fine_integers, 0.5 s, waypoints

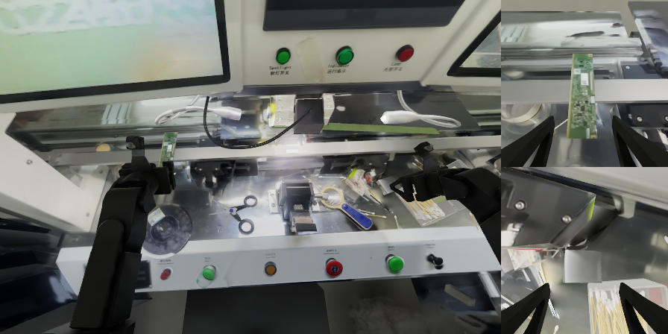R 499 -419 65, 45 14 -88, 32 -95 1, 72. L 505 258 152, 82 3 -57, 4 -100 0, 60. Base. Camera 217 24 642, 50 0 -87, 0 -100 0
49934,-41933,6538,-29463,-4803,-7325,7230,50530,25777,15203,-27709,-651,-14444,5951,0,0,0

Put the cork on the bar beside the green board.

49939,-41936,6556,-29454,-4790,-7337,7316,50427,25956,15229,-27679,-609,-14446,6417,0,0,2
